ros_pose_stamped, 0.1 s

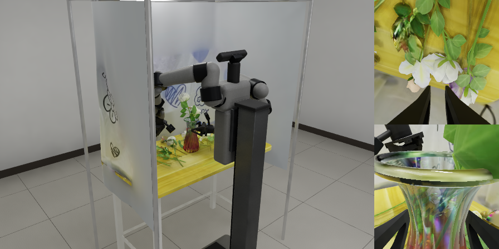R 430 -127 156, 53 84 7, 85 -53 0, 63. L 491 108 158, 30 -2 -95, -33 94 -12, 16. Camera -1062 1170 907, 72 -60 -34, -64 -77 0
right_pose: {position: {x: 0.4303, y: -0.1267, z: 0.1561}, orientation: {x: -0.598, y: -0.328, z: -0.640, w: 0.354}}
right_gripper: {position: 0.0626}
left_pose: {position: {x: 0.4913, y: 0.1079, z: 0.1577}, orientation: {x: -0.177, y: 0.973, z: -0.035, w: 0.146}}
left_gripper: {position: 0.0160}

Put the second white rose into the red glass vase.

right_pose: {position: {x: 0.4302, y: -0.1269, z: 0.1562}, orientation: {x: -0.598, y: -0.328, z: -0.640, w: 0.354}}
right_gripper: {position: 0.0484}
left_pose: {position: {x: 0.5054, y: 0.1131, z: 0.1173}, orientation: {x: -0.257, y: 0.962, z: 0.001, w: 0.092}}
left_gripper: {position: 0.0170}
